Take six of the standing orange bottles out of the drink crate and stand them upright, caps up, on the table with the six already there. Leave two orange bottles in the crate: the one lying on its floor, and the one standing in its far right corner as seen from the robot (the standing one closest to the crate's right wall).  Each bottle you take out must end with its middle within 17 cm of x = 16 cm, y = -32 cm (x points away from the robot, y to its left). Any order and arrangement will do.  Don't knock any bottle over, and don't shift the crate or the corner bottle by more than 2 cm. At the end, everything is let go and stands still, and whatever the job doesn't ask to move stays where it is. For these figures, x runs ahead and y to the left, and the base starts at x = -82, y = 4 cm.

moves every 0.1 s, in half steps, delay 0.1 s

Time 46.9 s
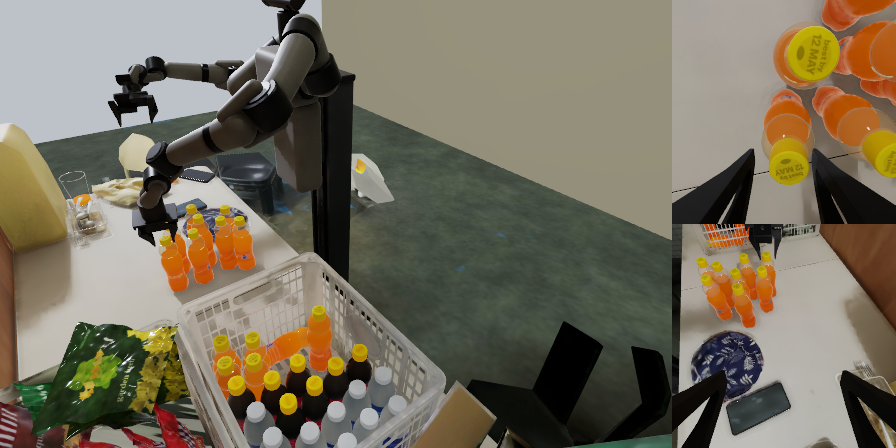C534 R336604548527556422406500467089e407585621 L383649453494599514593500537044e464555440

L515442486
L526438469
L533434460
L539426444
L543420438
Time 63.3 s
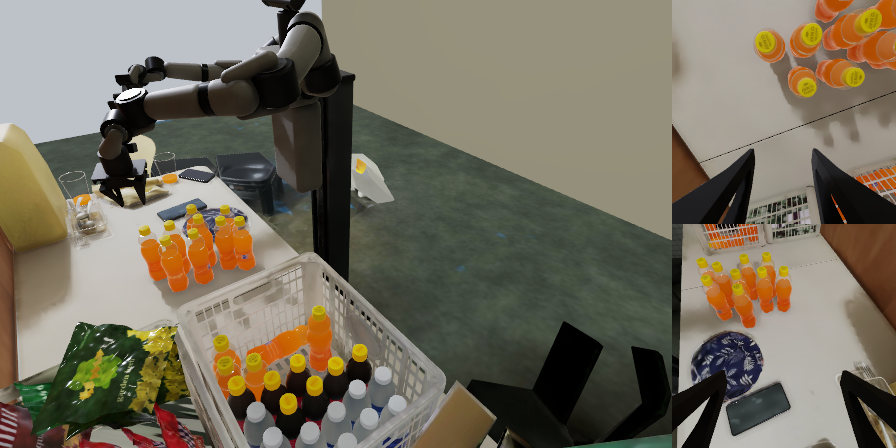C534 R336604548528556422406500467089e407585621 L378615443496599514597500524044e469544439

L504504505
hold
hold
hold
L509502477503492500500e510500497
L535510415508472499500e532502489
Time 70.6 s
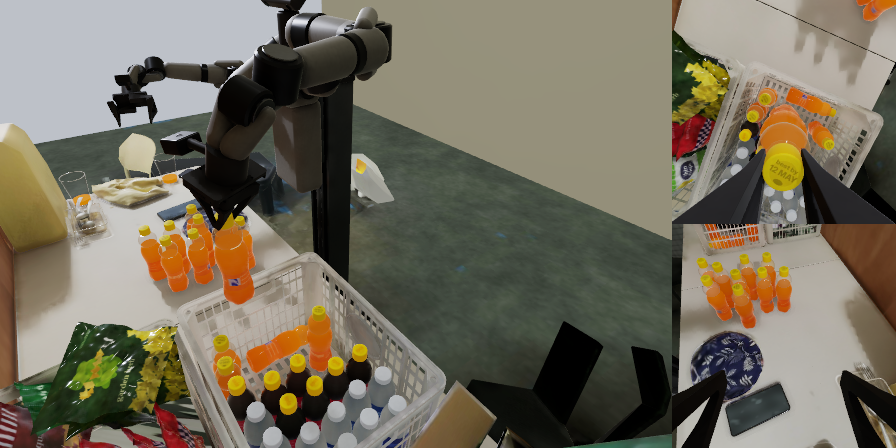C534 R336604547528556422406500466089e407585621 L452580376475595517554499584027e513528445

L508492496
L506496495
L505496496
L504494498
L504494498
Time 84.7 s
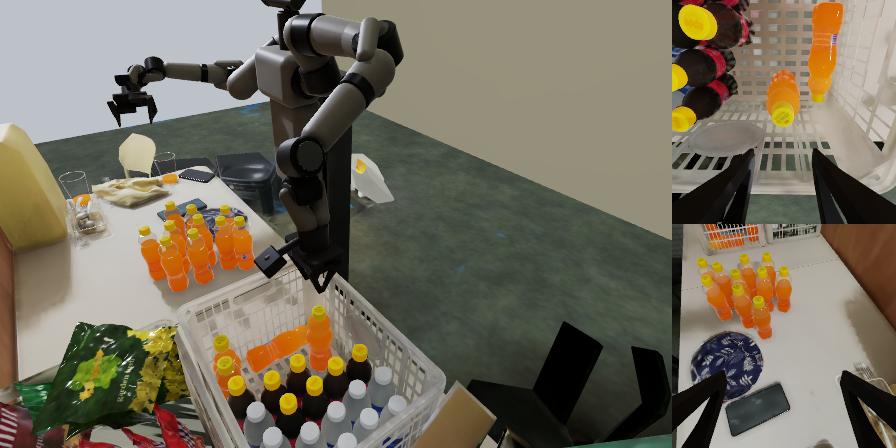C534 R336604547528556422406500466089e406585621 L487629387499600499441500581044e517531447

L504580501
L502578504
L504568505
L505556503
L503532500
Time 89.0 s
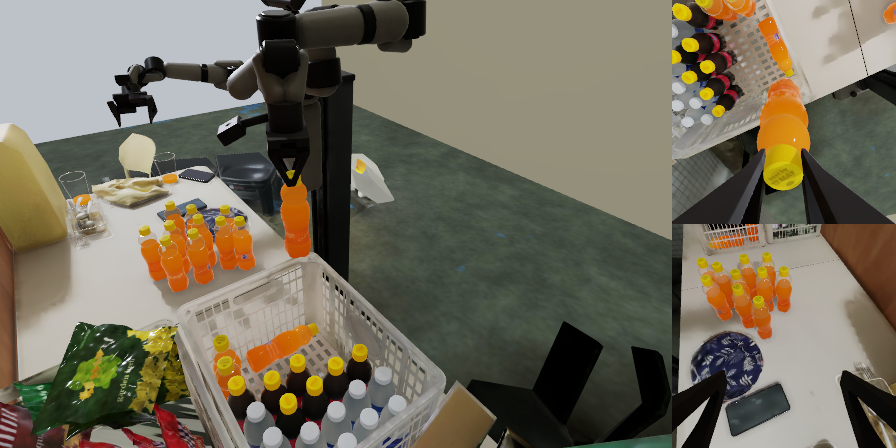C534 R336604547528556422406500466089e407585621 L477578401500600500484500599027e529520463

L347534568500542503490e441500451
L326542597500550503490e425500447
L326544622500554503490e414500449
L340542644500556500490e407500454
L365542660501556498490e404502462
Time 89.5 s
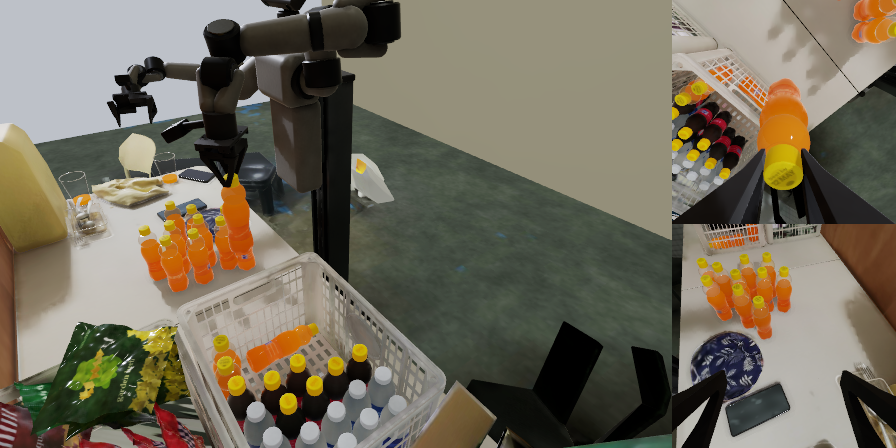C534 R336604547528556422406500466089e406585621 L441588421498600500519501598027e515521453

L395536659501552498490e409502473
L428530640501544498490e419500482
L456520608500532497490e438500491
L476510569500520497490e459500496
L491504533498510499490e483498500
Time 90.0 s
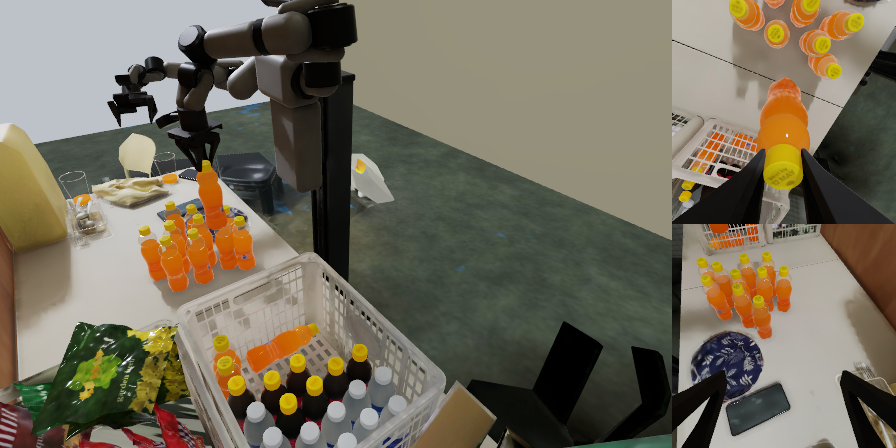C534 R336604548528556422406500466089e407585621 L420596454500600501553499585027e496521446

L500500510
L502498504
L501496506
L501496506
L501498506
L501498506
L501498506
L501498506
L501498506
L501498506
L501498506
L501500506
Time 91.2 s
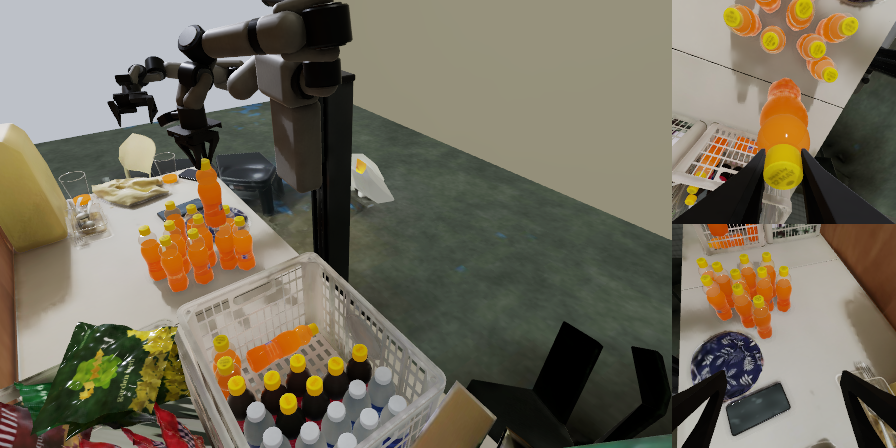C534 R336604548528556422406500467089e407585621 L419597455500600500556500583027e493521446

hold
hold
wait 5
L493526507
L485554514
L486576520
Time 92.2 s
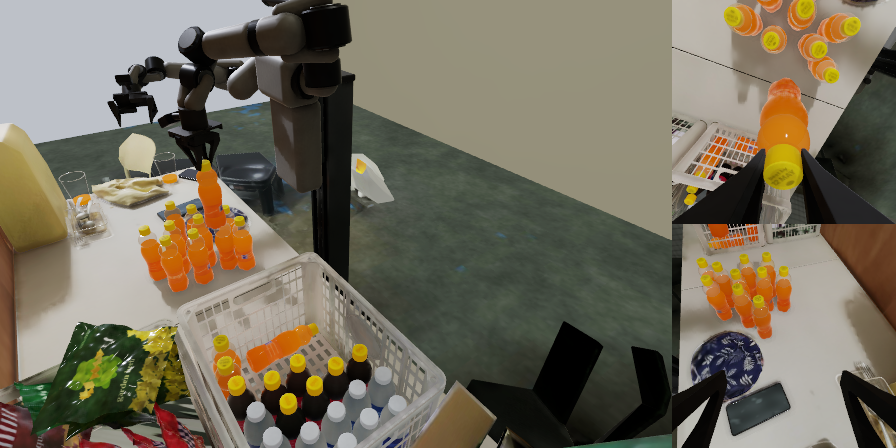C534 R336604548528556422406500467089e407585621 L419599456500600499555501583027e492522446

L487576515e463530486
L489572505e469524493
L490570503
L489570505
L493576503
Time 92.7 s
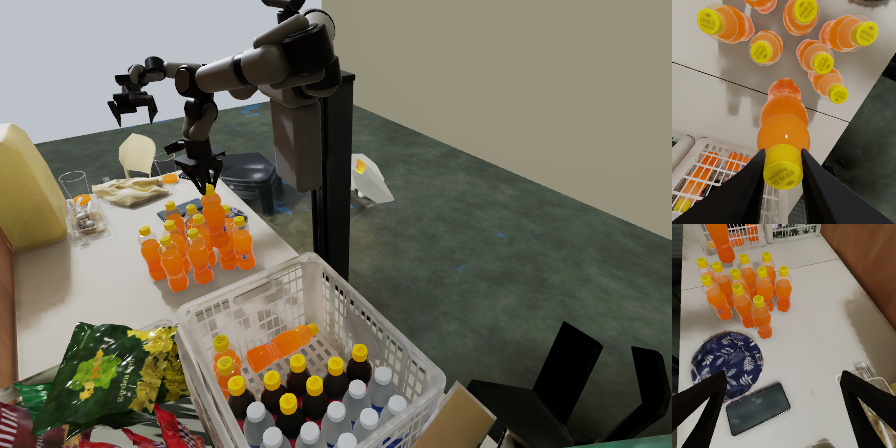C534 R336604548528556422406500467089e407585621 L417617459500600499555501583027e484531441

L500580503
L498578503
L497578500e479538492
L497576498e479538495
L497574498
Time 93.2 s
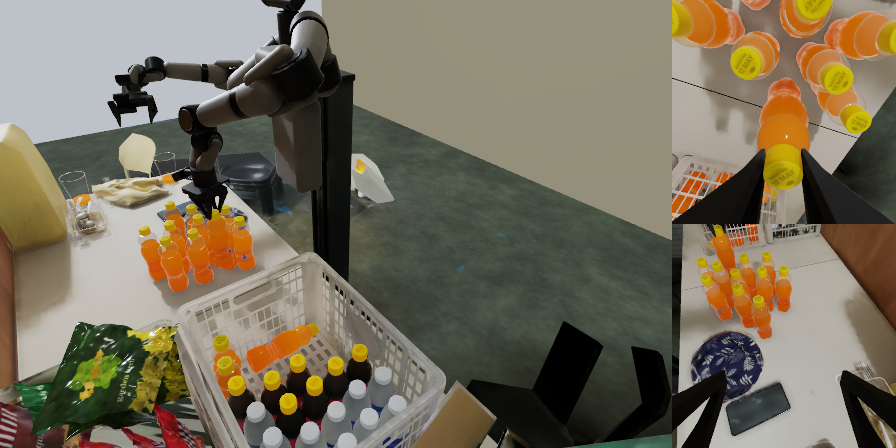C534 R336604548528556422406500467089e407585621 L417636459501600500555499584027e479542439

L493574500
L496564502
L500552503
L497530500
L495516497
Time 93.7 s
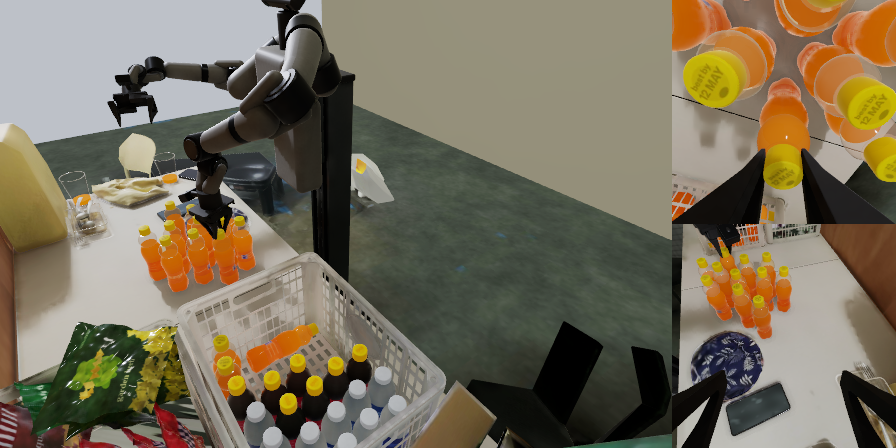C534 R336604548528556422406500467089e407585621 L418650460502600501555498583027e475551438

L500500500500500500490
L500500500 B500500500
hold
hold
hold
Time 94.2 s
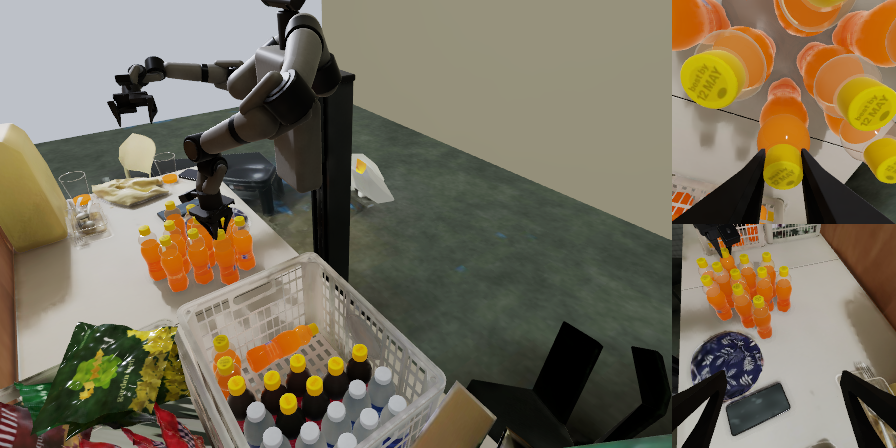C534 R336604548528556422406500467089e407585621 L418651460502600501555498584027e475551438

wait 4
L501502498
L500504500
L500504500500500500519
L501504498500500500519
L501504498502500501518
hold
hold
hold
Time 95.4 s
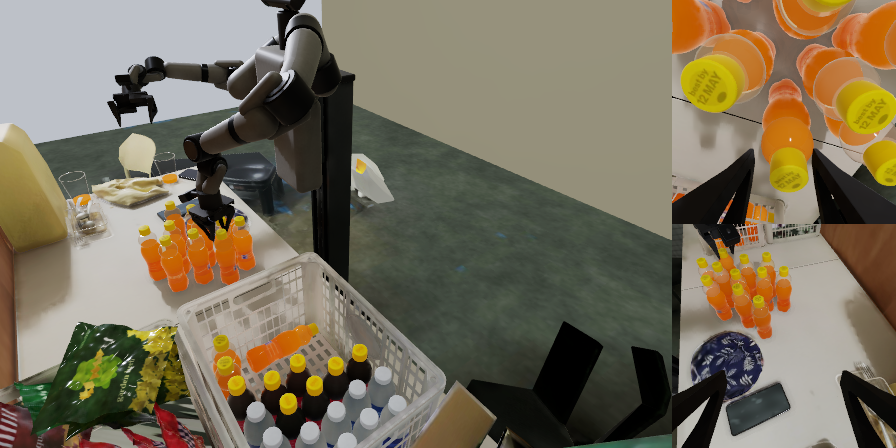C534 R336604548528556422406500467089e407585621 L417651460502600501555498583044e475551438

hold
L500480500
L500458500
L501440491
L501432484
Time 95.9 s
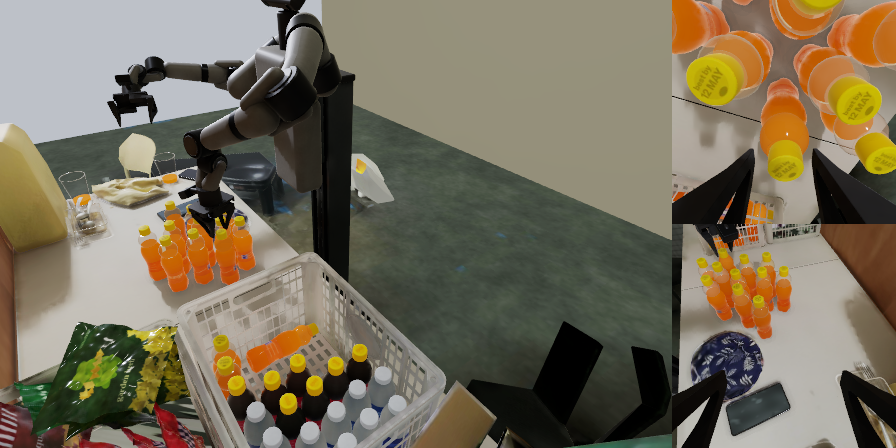C534 R336604548528556422406500467089e407585621 L418647461502600502556497583044e476548438

L510430465
L513428453
L518420432
L521416429
L524412424
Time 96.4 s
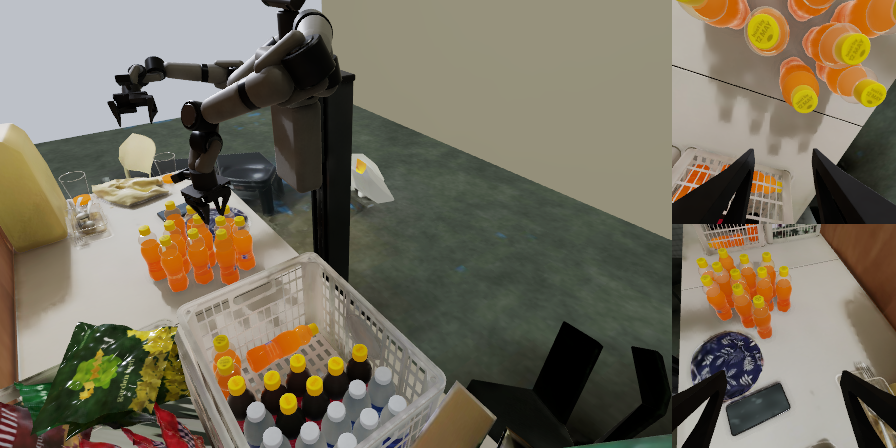C534 R336604548528556422406500467089e407585621 L421630450502600503555497583044e486534441

L523410426
L514444452
L503478478
hold
L502502504
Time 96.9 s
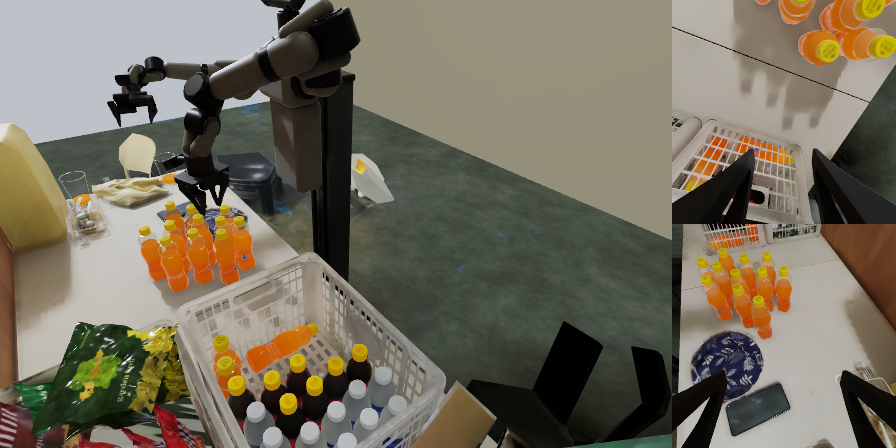C534 R336604547528556422406500466089e407585621 L424616438501600501554498584044e496524446

L503502502
L502502504
L500502503
hold
L496502492500496503500e501504498
L484506467506486509500e504512491
L472510429511470520500e509526484
L471512384514452529500e515536479
L488518347516438533500e522544476
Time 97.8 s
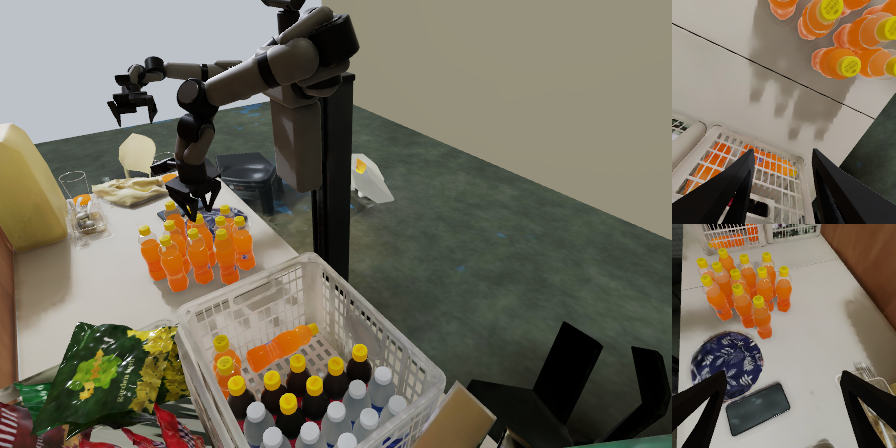C534 R336604548528556422406500466089e407585621 L419617430490599506544499590044e496528443

L514524312513428534500e524548476
L548526292508422535500e527546480
L584528286503422531500e529544483
L613522296498426528500e526538487
L622514322492434521500e523530492
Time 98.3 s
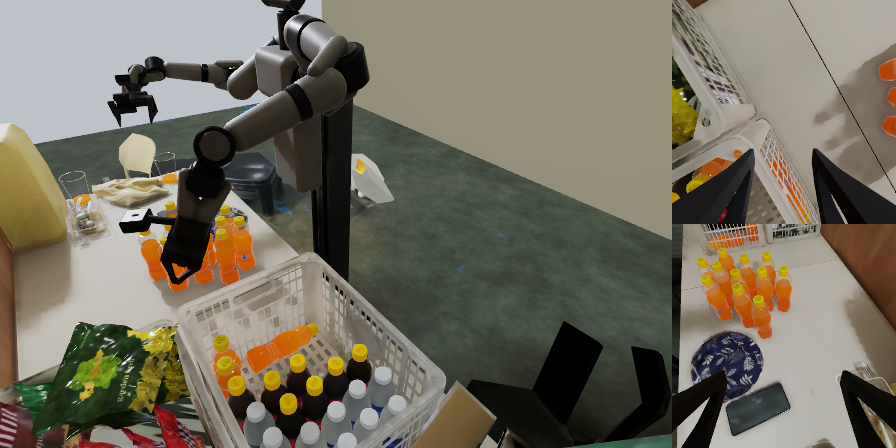C534 R336604548528556422406500467089e407585621 L425619381457590495483498599045e502538438

L613510367492448514500e519522494
L573504420494468508500e512514496
L531504470498486503500e506506499
L502504497
L494500501
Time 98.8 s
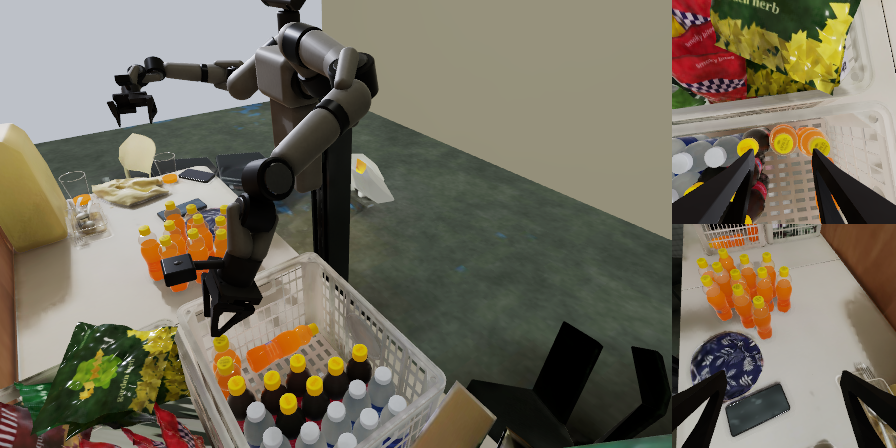C534 R336604547528556422406500466089e406585621 L446620356455586475453500588045e506542437

L496500502
hold
L496498502
L496498502
L494498501
L494498501
L496498502
L496498502
L496498502
L494498501
L494498501
L496500502
L500522500
L501546498
L503566500
L504570501
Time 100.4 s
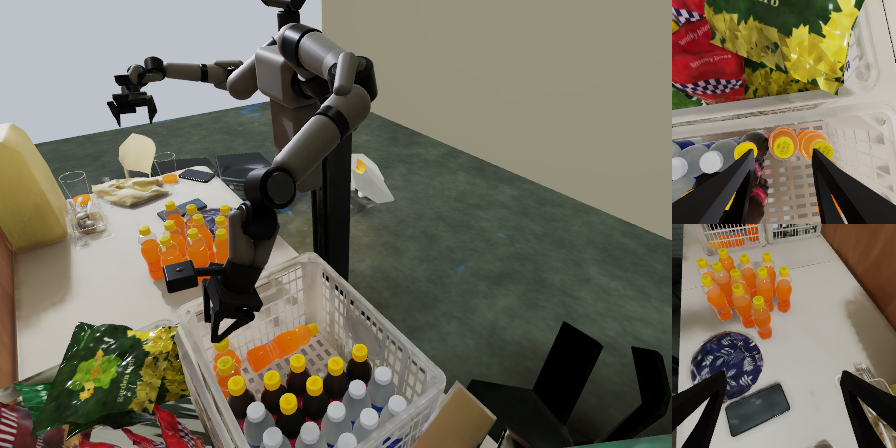C534 R336604547528556422406500466089e406585621 L446625356453585475453500588045e505545437

L502568501
L501568498
L498566499
L497564500
L499552502
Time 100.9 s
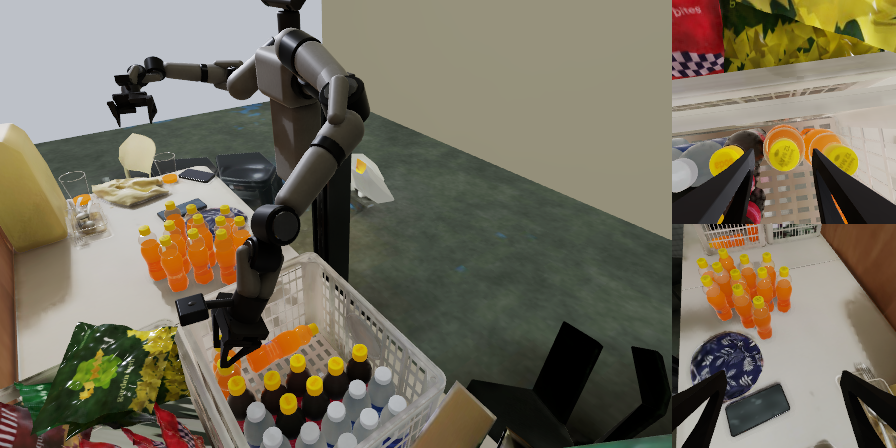C534 R336604547528556422406500466089e406585621 L447642356454585476453499588045e502553435

L500542500
L501522496
L498510496
L498502496497500500460
L498500496497500500460
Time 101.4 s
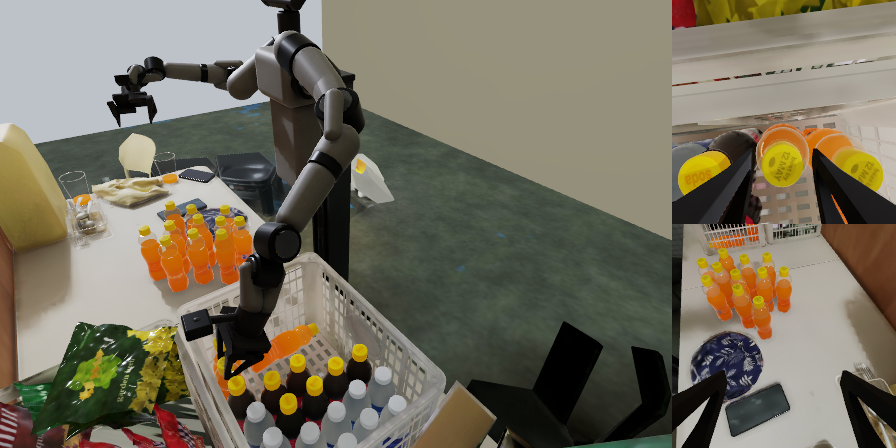C534 R336604547528556422406500466089e406585621 L447649356454585476453499588038e500558434

L500500497500500500470
L500500497500500500474
L500500497500500500474
L501500498500500500474
L503494500
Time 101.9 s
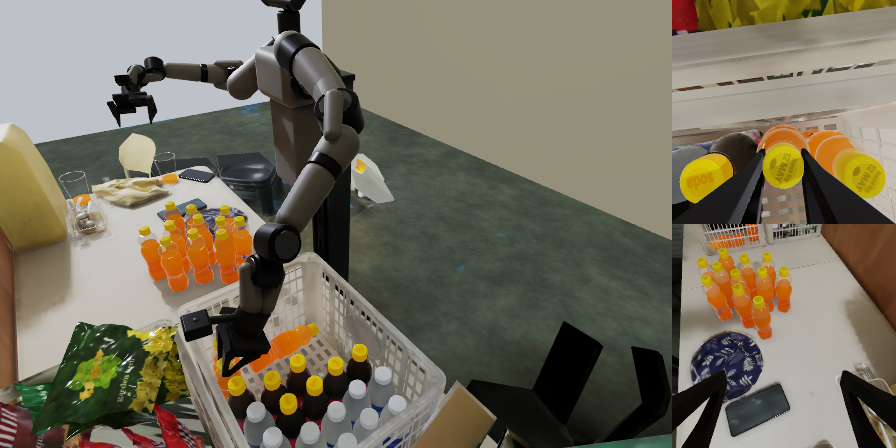C534 R336604547528556422406500466089e406585621 L447649356454585476453500588027e500558434

L504488498
L506482499
L506478502
L512470501
L513464499
L516460499
L516458499
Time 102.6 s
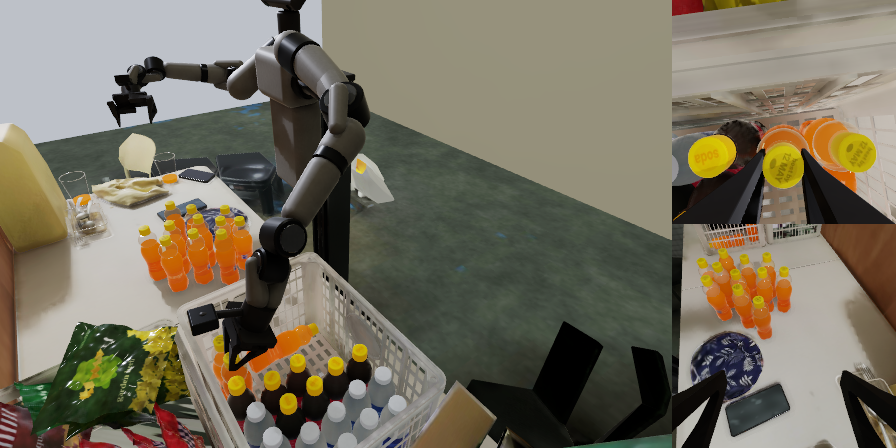C534 R336604547528556422406500466089e406585621 L450647357454586477454499589027e502555435

L517454500
L517450500
L514438498
L507428497
L500406497
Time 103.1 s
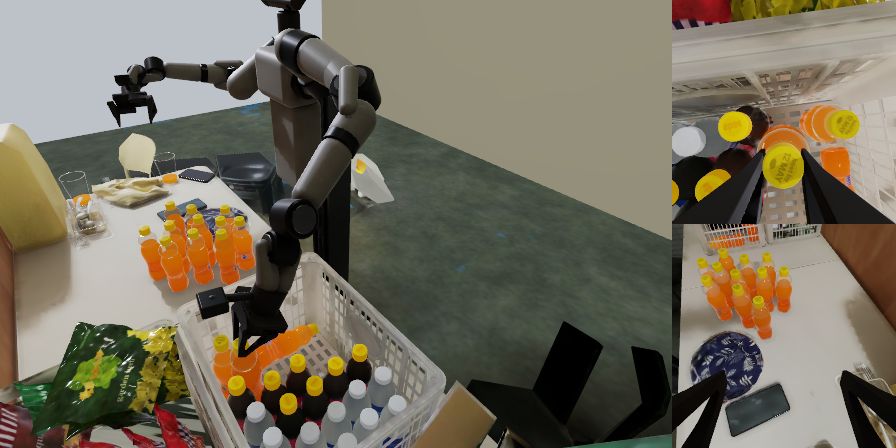C534 R336604547528556422406500466089e406585621 L455637358455586477453499589027e507547437

L496388495498504503490
L493372493496516502490
L496368492496524502490
L493372495496526502490
L491382499496526502490
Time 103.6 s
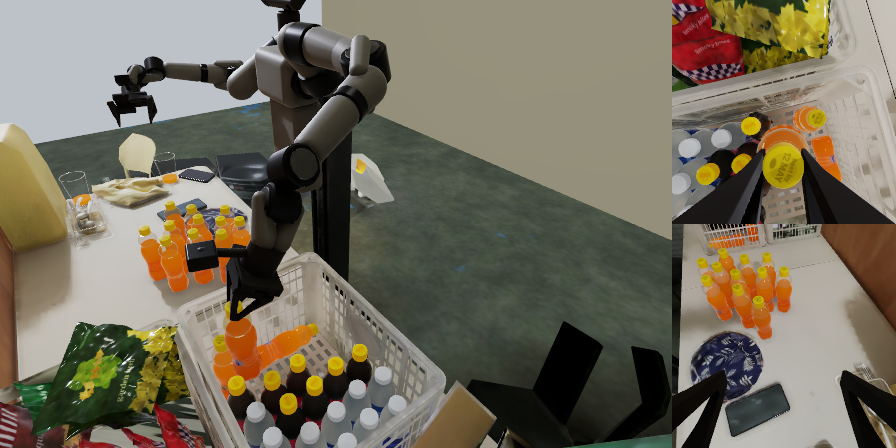C534 R336604547528556422406500466089e406585621 L455613359452586483465498593027e512537441

L483394510498524503490
L479400519498522503490
L470406532496524502490
L464404541496526502490
L456402552498522503490
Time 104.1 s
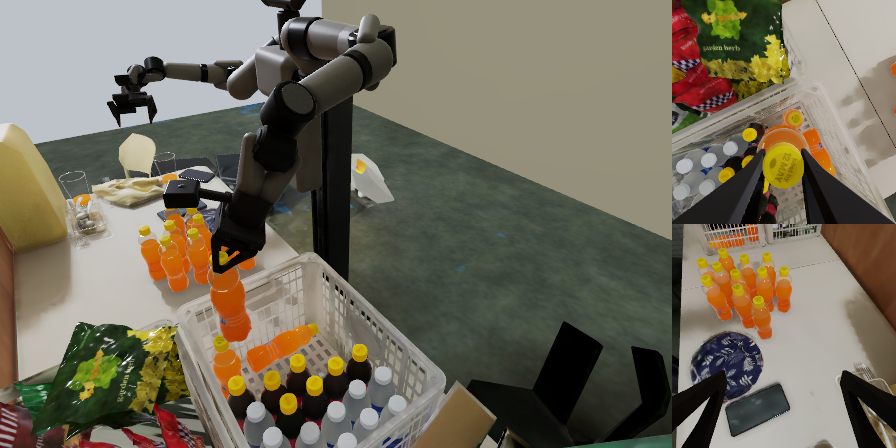C534 R336604547528556422406500466089e406585621 L451592364449586494486498599027e515530445

L452400557498518503490
L469432534496510502490
L487464508496504502490
L502492497
L502494497
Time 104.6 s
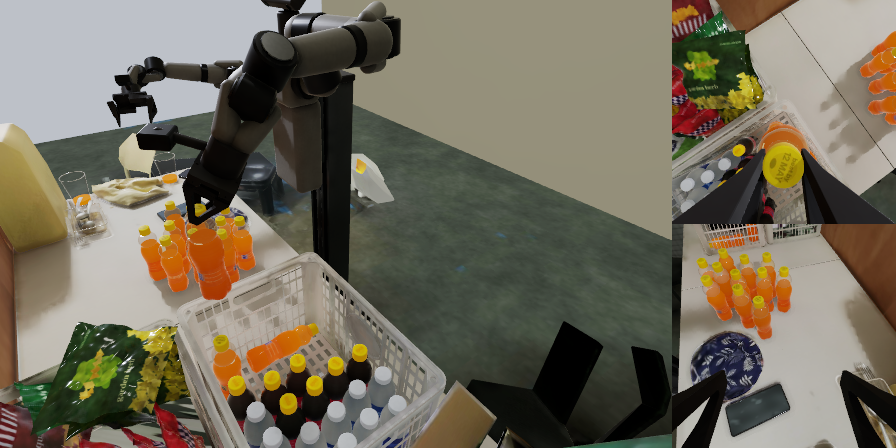C534 R336604547528556422406500466089e406585621 L443578373448586500497499600027e517526448

L501492498
L501492498
L501492498
L501492498
L501492498
L501492498
L500492497
L500494497
L498496499
L498496499
L498496499
L498496499
L498496499
L498496499
L498496499
hold
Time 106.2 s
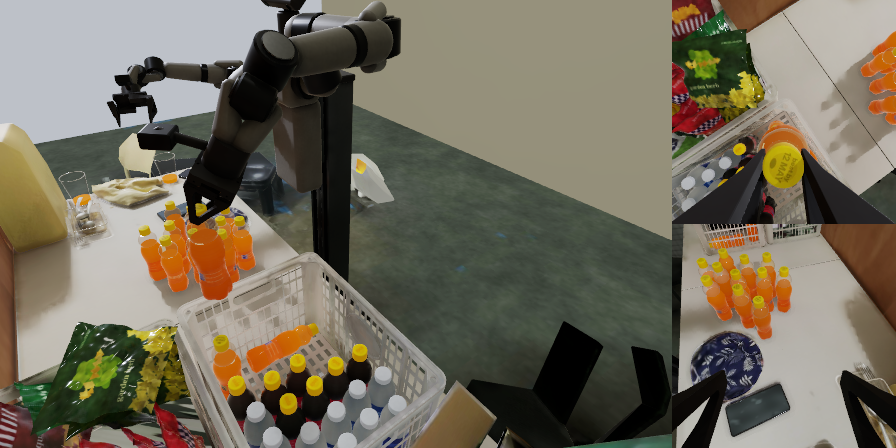C534 R336604547528556422406500466089e406585621 L444578373448586499496499600027e517526448

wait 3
L489504505500502500490e498502499
L456514520502508501490e487506491
L410530544503518502490e471514479
L362546577504528501490e449522469
L327554613507538500490e432528464
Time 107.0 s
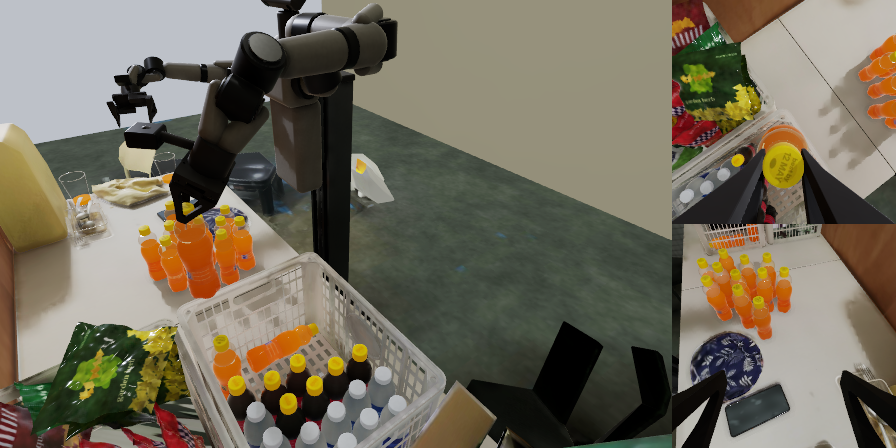C534 R336604547528556422406500466089e406585621 L435580376447585502502499600027e513527446

L306552645507544500490e416530463
L302546671504548501490e404530469
L310540699502550501490e396528477
L326534720500552503490e392526487
L349526734499554502490e389522497
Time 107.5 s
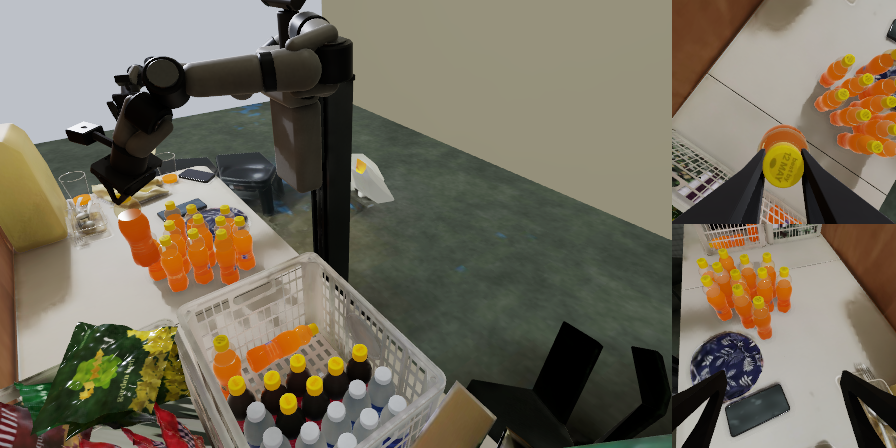C534 R336604547528556422406500466089e406585621 L390592414452585524538495593027e492534439

L378520737499552502490e391518509
L407516728496548502490e398514516
L435512706494542501490e411510522
L460510675496536502490e425506523
L477506633496528502490e446504521
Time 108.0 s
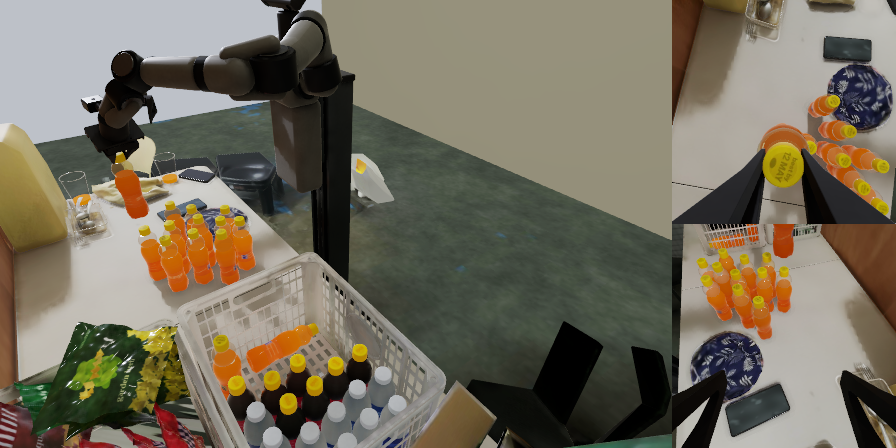C534 R336604547528556422406500466089e406585621 L364596467464585539571498571027e468538441

L492506580497516500490e468502514
L499506536498508499490e487502505
L503506510
L504506505
L504506505
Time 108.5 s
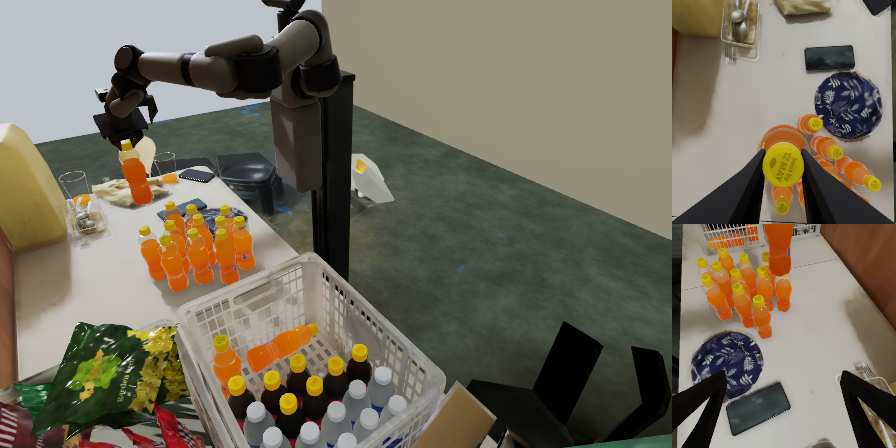C534 R336604548528556422406500467089e407585621 L362596482467585541578500563027e461539443

L502506504
L503506502
L503506502
L503506502
L504506505
L504506505
L503506502
L503506502
L503506502
L503506502
L509532504
L517558504
L518576505
L513580502
L506574502
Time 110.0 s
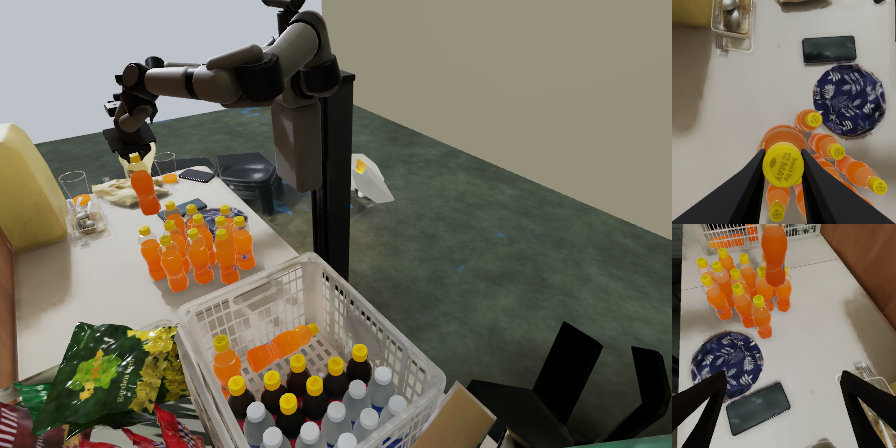C534 R336604548528556422406500467089e407585621 L364607482469586541578499563027e461543442

L502570504
L500574503
L500576500
L498576506
L498576506
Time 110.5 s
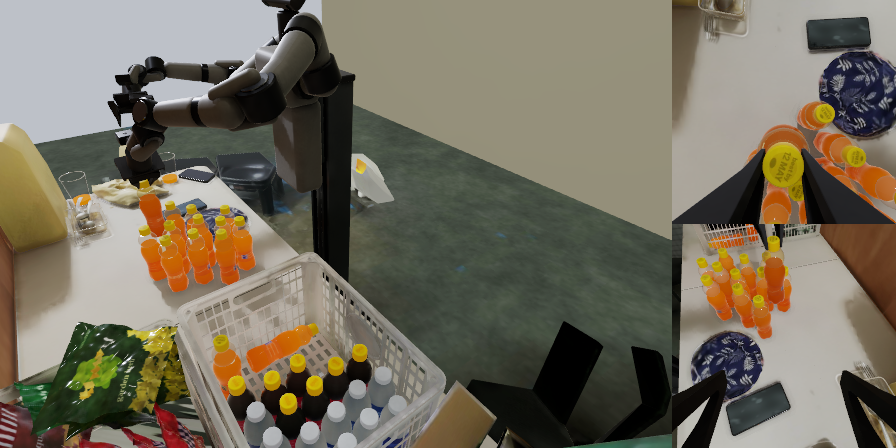C534 R336604548528556422406500467089e407585621 L366625481468586540578499563027e460553441

L498574506
L500574507
L498574506
L498576506
L500562507
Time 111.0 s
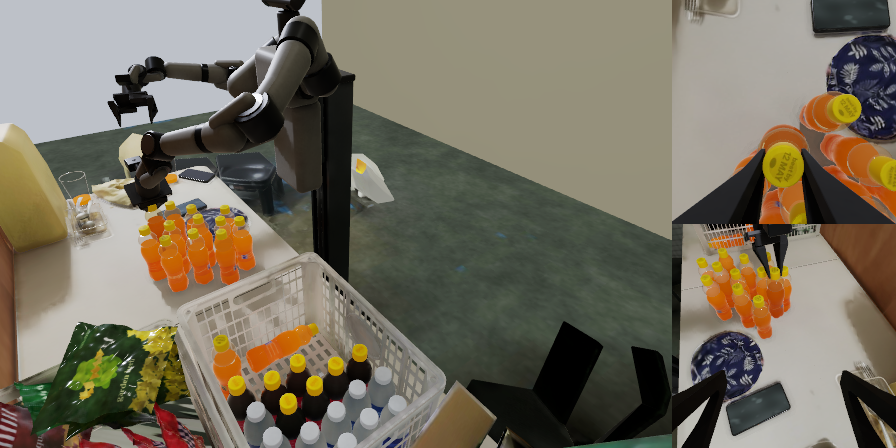C534 R336604548528556422406500467089e407585621 L366643481468586540578499563027e458563442

L499548509
L497524508
L495512507
L499506504502500501519
L499504504502500501519
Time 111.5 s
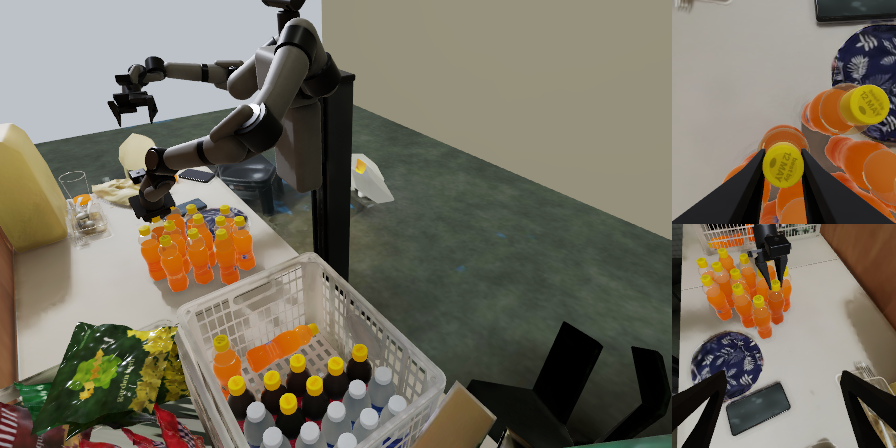C534 R336604548528556422406500467089e407585621 L366651481468586541578499563027e457568443

L500504503502500501518
L502506501
L502506501
L502506501
L502506501
L502484501
L501460498
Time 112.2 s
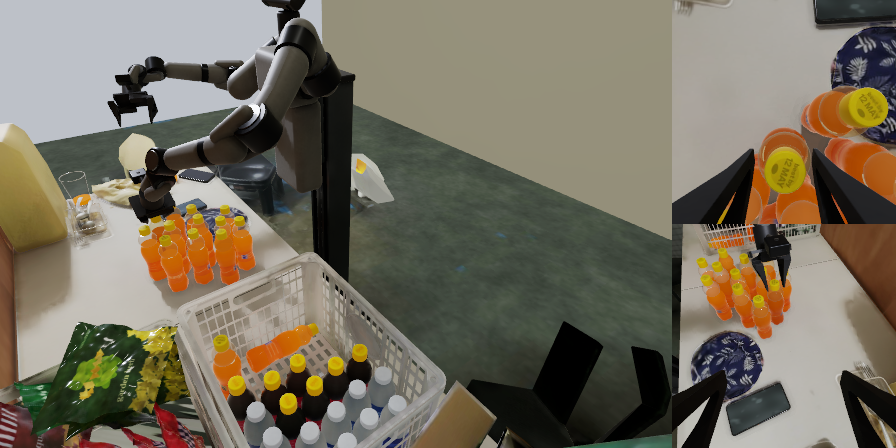C534 R336604548528556422406500467089e407585621 L365651482468585541578499562045e457567443

L503436495
L505428482
L520428465
L532428454
L539418437
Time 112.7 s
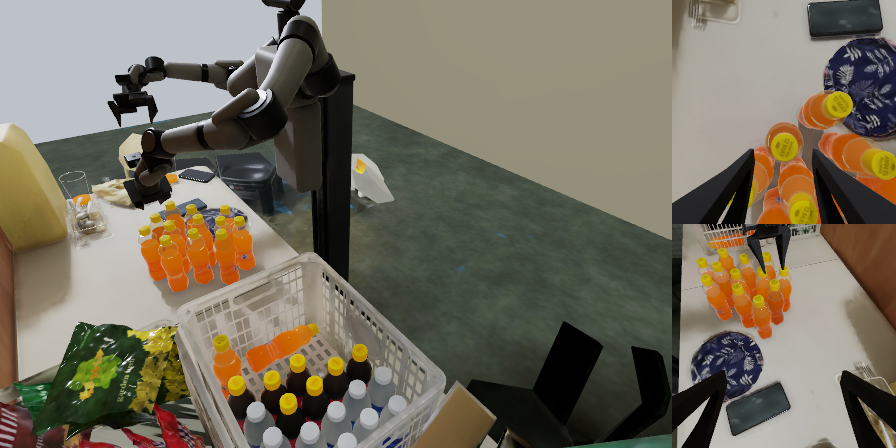C534 R336604548528556422406500467089e407585621 L368636479468585542578499562045e461559440

L543412432
L524442458
L508476486
L503500510
L504502512
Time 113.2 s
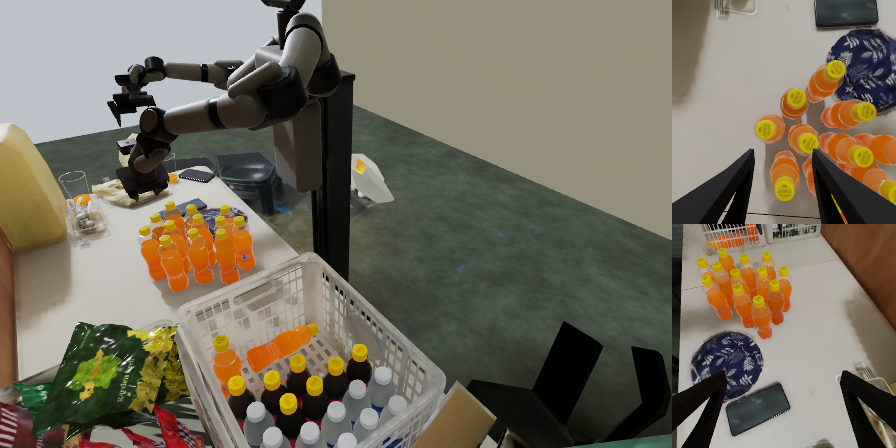C534 R336604547528556422406500466089e407585621 L373623466466585539577501564045e471548438

L505502511
L505502511
L505502511
L505502511
L505502511
L504502508
L503500507
L502500504
hold
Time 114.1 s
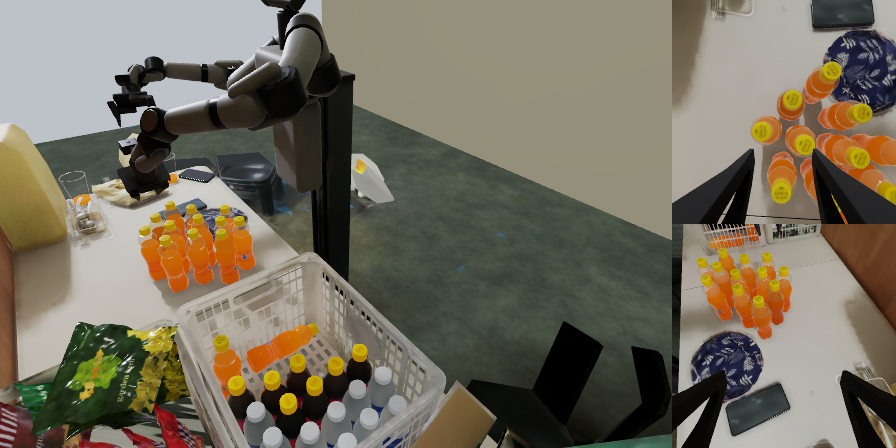C534 R336604547528556422406500466089e407585621 L374623467467585540577500563045e471548438

hold
hold
hold
hold
hold
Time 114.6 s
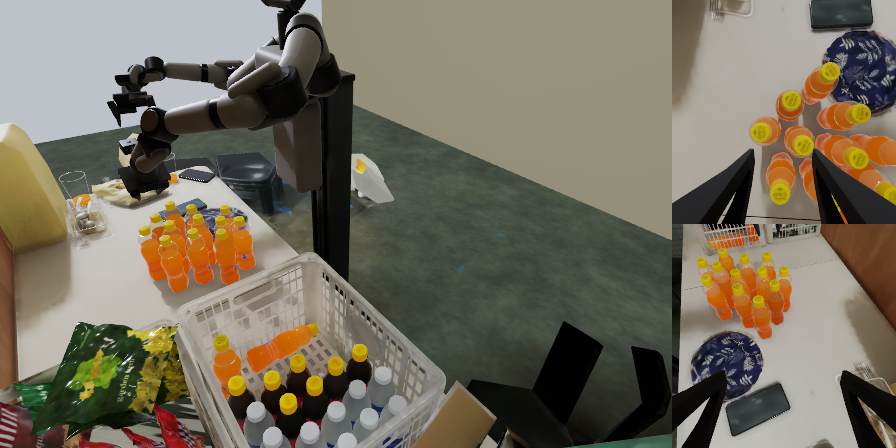C534 R336604547528556422406500466089e407585621 L374623467467585541577500563045e471548438

hold
hold
hold
hold
hold
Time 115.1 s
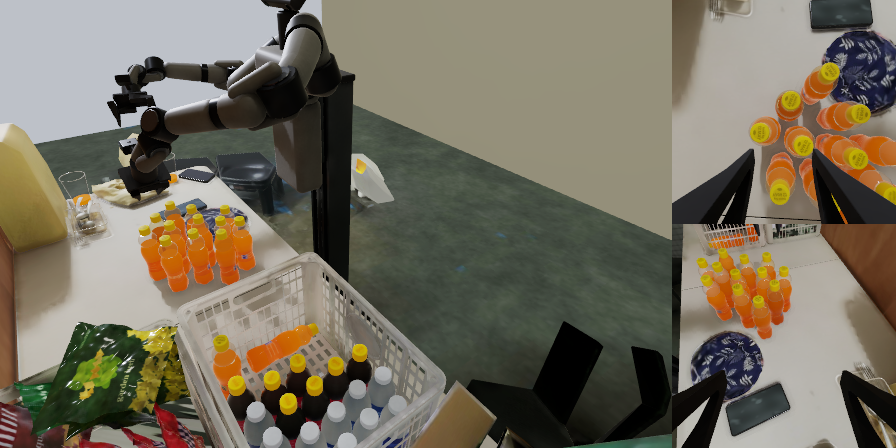C534 R336604547528556422406500466089e407585621 L374623467467585541577500563045e471548438

hold
hold
hold
hold
hold
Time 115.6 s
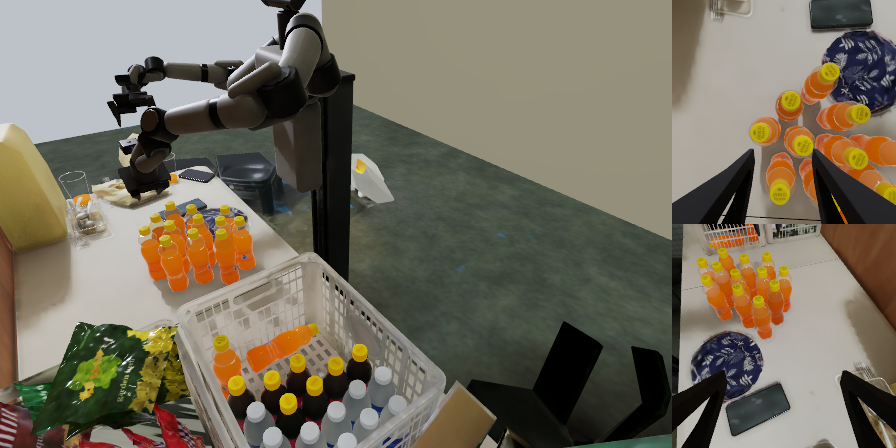C534 R336604547528556422406500466089e407585621 L374623467467585541577500563045e471548438

done
